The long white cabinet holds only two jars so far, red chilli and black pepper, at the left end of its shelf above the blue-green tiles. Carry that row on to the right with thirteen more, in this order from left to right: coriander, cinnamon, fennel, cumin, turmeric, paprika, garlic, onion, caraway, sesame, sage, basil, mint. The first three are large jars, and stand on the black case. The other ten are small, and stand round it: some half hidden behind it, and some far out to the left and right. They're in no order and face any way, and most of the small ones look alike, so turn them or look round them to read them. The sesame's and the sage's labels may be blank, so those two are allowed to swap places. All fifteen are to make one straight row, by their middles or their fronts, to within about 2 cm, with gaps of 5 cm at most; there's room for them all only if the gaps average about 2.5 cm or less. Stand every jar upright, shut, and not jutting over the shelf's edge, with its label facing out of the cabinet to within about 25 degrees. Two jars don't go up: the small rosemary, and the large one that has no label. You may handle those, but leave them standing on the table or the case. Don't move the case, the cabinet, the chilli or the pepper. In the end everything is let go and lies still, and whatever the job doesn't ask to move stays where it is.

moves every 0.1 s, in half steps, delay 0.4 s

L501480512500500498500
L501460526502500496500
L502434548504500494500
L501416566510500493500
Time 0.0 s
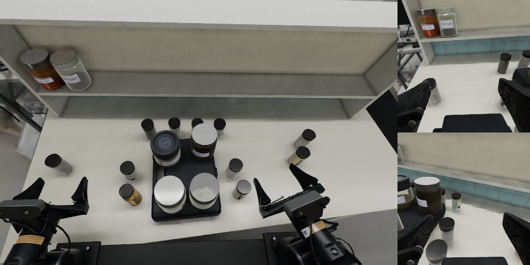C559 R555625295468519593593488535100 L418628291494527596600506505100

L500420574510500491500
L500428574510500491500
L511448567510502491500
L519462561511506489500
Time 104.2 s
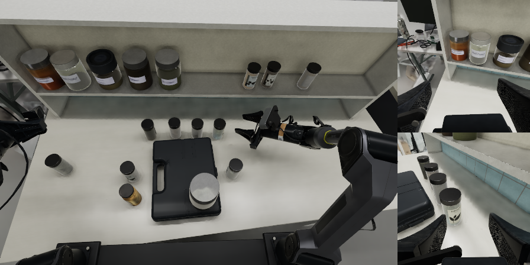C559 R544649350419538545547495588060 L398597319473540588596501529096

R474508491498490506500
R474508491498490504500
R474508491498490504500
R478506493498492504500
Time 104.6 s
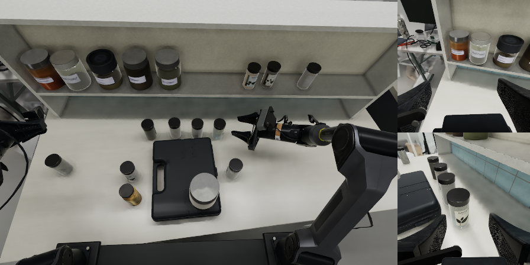C559 R540651349415537538540498592060 L398597319473540588596501529096

R484502493498494504500
R490500494
R492500494
R494500494
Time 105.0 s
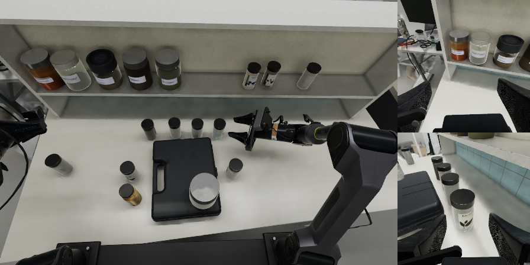C559 R537652348413536535537499593060 L398597319473540588596501529096

R494500494
R494500496
R496502496
R498502498
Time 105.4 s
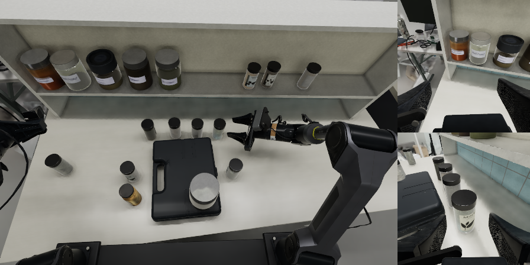C559 R536652348413535534536500593060 L398597319473540588596501529096

hold
hold
hold
R480508507
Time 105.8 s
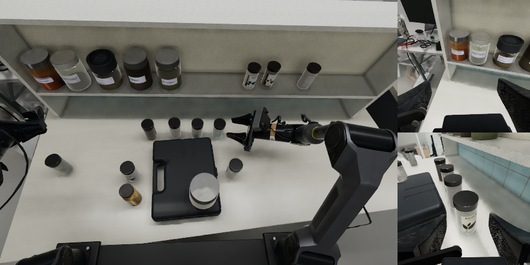C559 R536652348412534533535500594060 L398597319473540588596501529096

R459514514
R447520519500500502500
R451524524
R463522524
R473520521
R483514517502504496500
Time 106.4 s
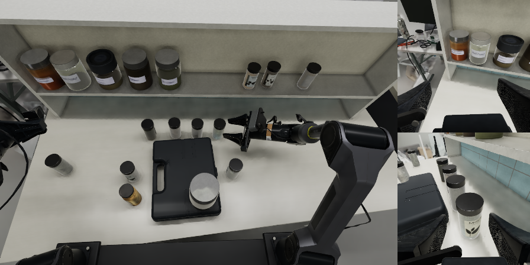C559 R531653348411534530532501595060 L398597319473540588596501529096

R489512515
R495510514
R497510512
R501508510500504496460
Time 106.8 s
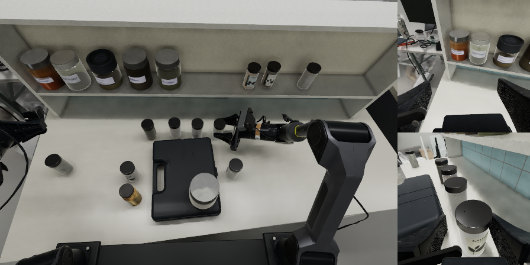C559 R524656350410533530532502595060 L398597319473540588596501529096

R503506510500504496460
R503506510500504496460
R504506508500504496460
R504506508500504496460
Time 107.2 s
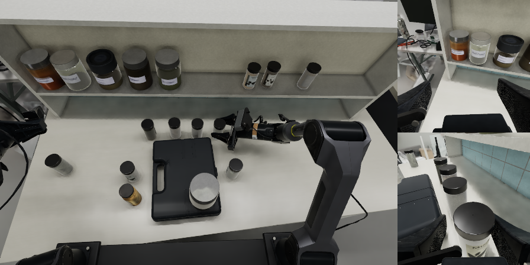C559 R522657350410533529532502595053 L398597319473540588596501529096

R504506506500504498460
R504490506
R504476504
R504452502
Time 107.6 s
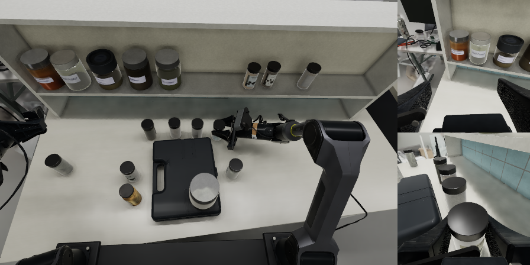C559 R522657351410533530532501595042 L398597319473540588596501529096

R502428500
R498436496
R498458494
R498478496
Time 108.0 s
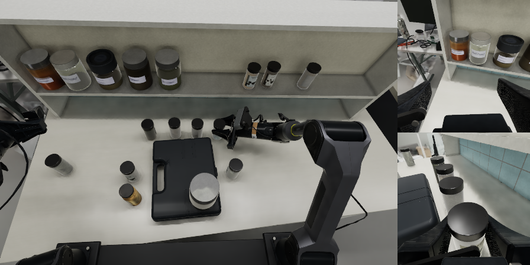C559 R523657352412535531534501594042 L398597319473540588596501529096

R498486496
R498486496
R498486496
R498486496
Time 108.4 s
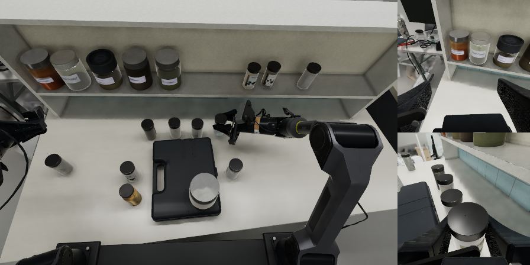C559 R523650352412535532534501594042 L398597319473540588596501529096

R498490496
R498492498
R498496498
R500496498
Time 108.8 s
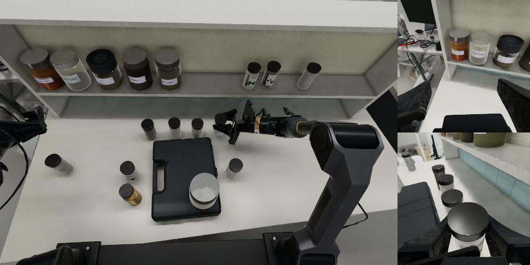C559 R523649352412535532534501594042 L398597319473540588596501529096

hold
hold
hold
hold
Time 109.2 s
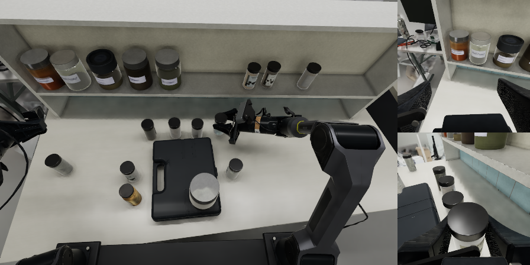C559 R523648352412534531534501594042 L398597319473540588596501529096

R526494505500508500490
R552490509500516502490
R574484510498522504490
R584484508498524506490
R586480508498526506490
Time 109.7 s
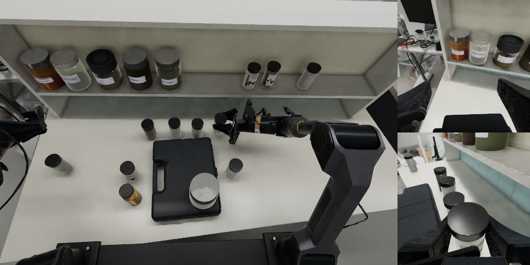C559 R522648352411534531533501594042 L398597319473540588596501529096

R586480508498526506490
R584480508498526506490
R584480508498526506490
R584480508496528506490
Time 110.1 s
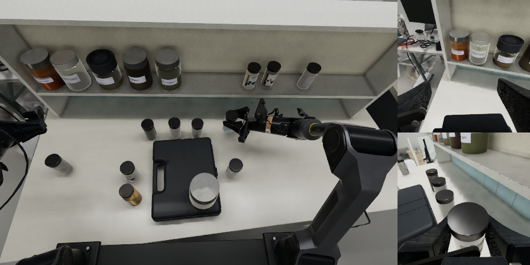C559 R533645353415533540543501590042 L398597319473540588596501529096

R584480508496528506490
R586480508496530504490
R586482508498530504490
R586484508496532502490
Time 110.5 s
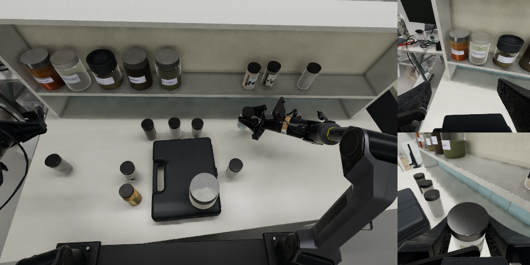C559 R547641355420531552555502584042 L398597319473540588596501529096

R588486508496534502490
R590486509494536502490
R594486511494536500490
R594488511494538500490
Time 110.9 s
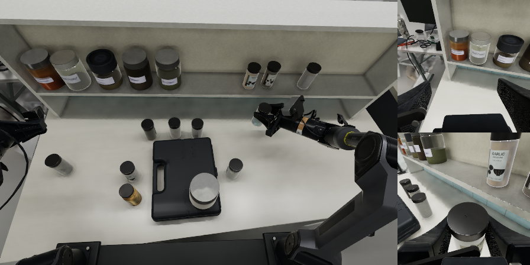C559 R560636356428530563566503575042 L398597319473540588596501529096

R594488509494538498490
R596486509496538498490
R596486509496538498490
R598486509496538498490
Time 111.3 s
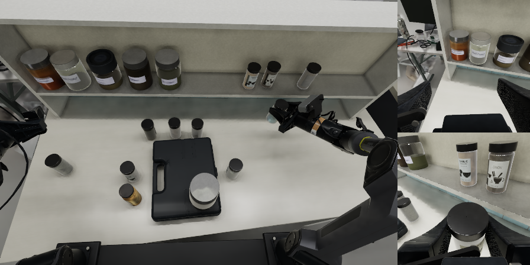C559 R574633358439530574578504563042 L398597319473540588596501529096

R598484509496538498490
R600480509496538498490
R602478509496538498490
R602478509498538498490
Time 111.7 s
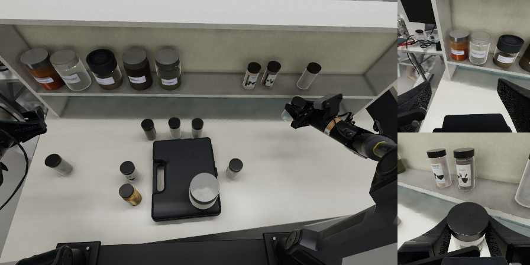C559 R585630358452531582587505549042 L398597319473540588596501529096

R602478507498540498490
R602478505498540498490
R602478505498540498490
R602478505498540498490
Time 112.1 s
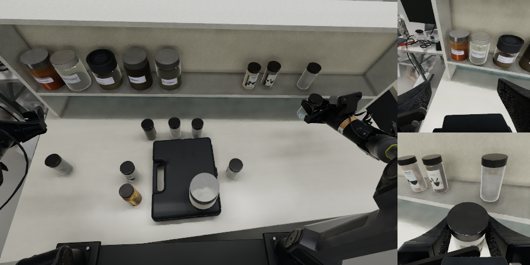C559 R599627359467533588594504533042 L398597319473540588596501529096

R602476505498540498490
R602476503498540498490
R604476501498540500490
R604478499498540500490
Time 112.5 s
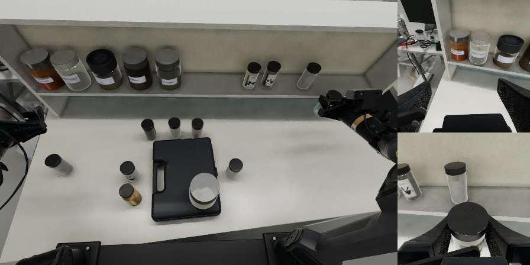C559 R615623361486534593599503513042 L398597319473540588596501529097

R604480497498540500490
R604484499498540500490
R606488499498542500490
R604492507496540500490
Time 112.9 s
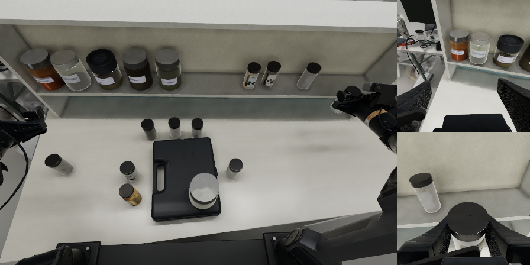C559 R627619362502535594600502497042 L398597319473540588596501529097

R601492513496540500490
R583498530498532500490
R564506545498526500490
R535516566498516500490
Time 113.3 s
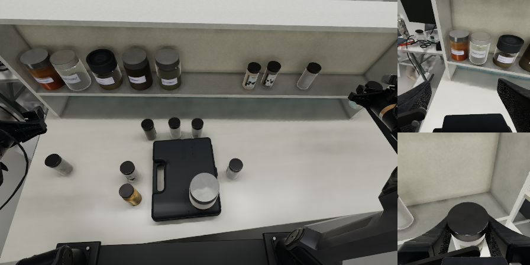C559 R641614362519534592598501479042 L398597319473540588596501529097

R518520577498510500490
R511518553496506500490
R510518547498506500490
R512516543498506498490
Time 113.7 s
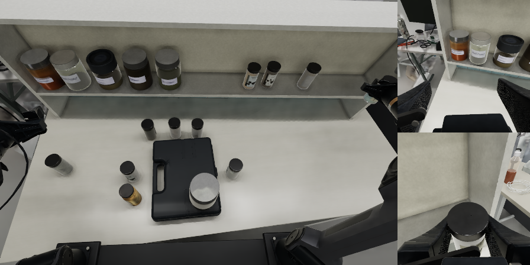C559 R655612368536534587593500462042 L398597319473540588596501529097

R512516545498508498490
R510514533498508498490
R511516527498508498490
R513518521498506498490
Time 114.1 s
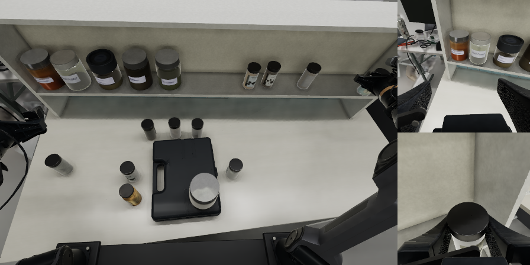C559 R655614378535533587592501462042 L398597319473540588596501529097

R513518519498506498490
R511518517498506498490
R511516515498506498490
R511514515498506498490
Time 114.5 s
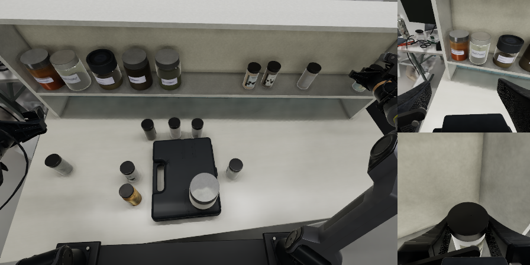C559 R655616384536533587592502462042 L398597319473540588596501529097

R511514515498506496490
R509514512496506498490
R510512506496506498490
R510508503498506498490
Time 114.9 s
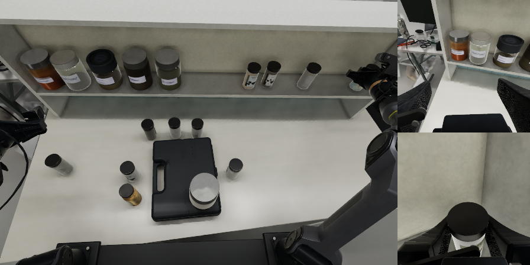C559 R655618387536533587592502462042 L398597319473540588596501529097

R510506501498506496490
R512506499498506496490
R510508499496506498490
R510508499496506498490
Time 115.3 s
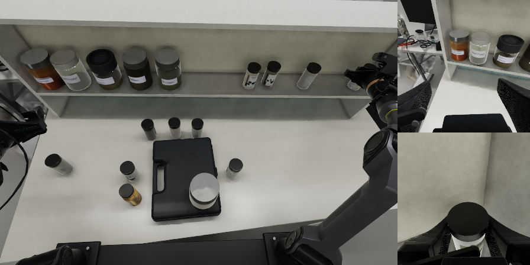C559 R655619389536533587592502462042 L398597319473540588596501529097

R508506498498506498490
R504504500
R504504500
R502504500
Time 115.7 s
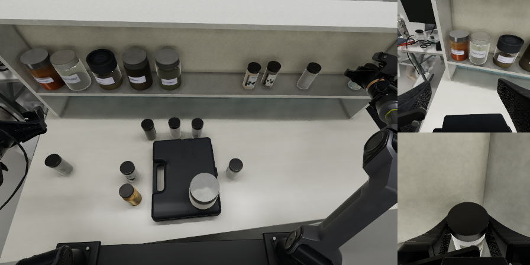C559 R655619389537533587592501461042 L398597319473540588596501529097

R500504500
R500504500
R500504500
R500504500
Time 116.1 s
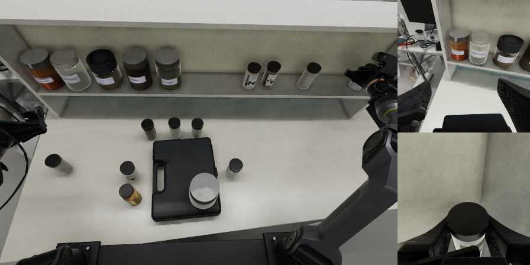C559 R656619389539533586591500459042 L398597319473540588596501529097

hold
hold
hold
hold
hold
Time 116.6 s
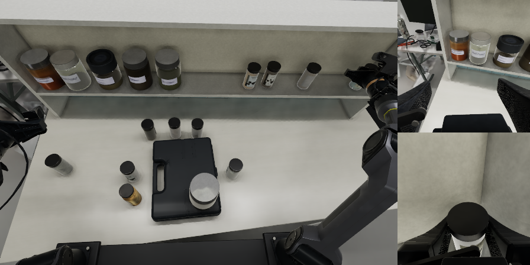C559 R656619389539532586591500459042 L398597319473540588596501529097

hold
R500502498498500502519
R500502500498500502519
R500502500500500502517
hold
R500490500
R500492500
